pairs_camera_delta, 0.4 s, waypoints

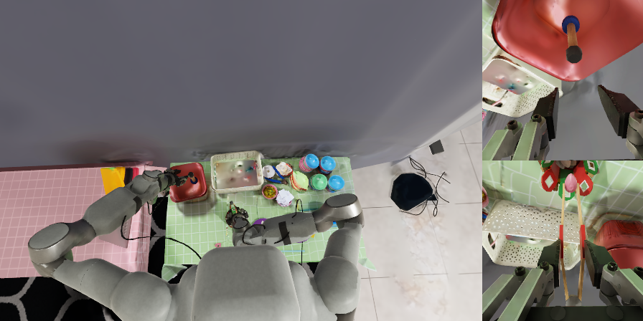R -35 219 1315, -20 -21 96, -93 33 -12, 27. L -266 62 1353, 31 -15 94, -84 -49 20, 41. Camera 1486, -1 -36 -93

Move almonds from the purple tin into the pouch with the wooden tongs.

R: position x=+3 y=+14 z=+32 rotation rx=+0.4 ry=+0.0 rz=+0.0 grip=-11 | L: position x=+14 y=+12 z=-11 rotation rx=-6.0 ry=+0.5 rz=-6.2 grip=-7
